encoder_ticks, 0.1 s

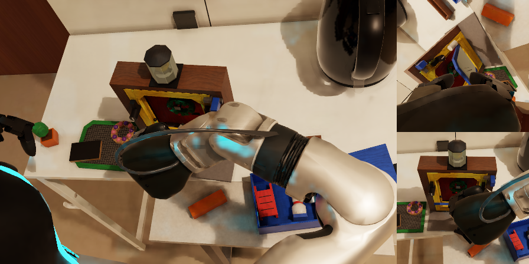R joints -77 -53 65 -19 -77 -47 -20, 256 4 178, 64 11 -76, -67 57 -47, 26, tips -30 66 127, -26 99 122, -56 44 54. L joints -25 117 -62 -5 -25 -32 5, 211 268 169, -15 -32 -94, 92 -40 -1, 28, tips 7 67 131, 3 101 134, 43 41 59. Camera 22 -196 708, 44 27 -86, 21 -96 -20
1168,1448,2788,1833,1176,1511,1816,26,-30,66,127,-26,99,122,-56,44,54,1767,3376,1347,1992,1767,1686,2107,28,7,67,131,3,101,134,43,41,59

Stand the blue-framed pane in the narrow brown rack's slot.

1081,1530,2832,1944,1110,1411,1693,33,-30,66,127,-26,99,122,-56,44,54,1767,3376,1347,1992,1767,1686,2107,34,7,68,131,3,101,133,43,41,59
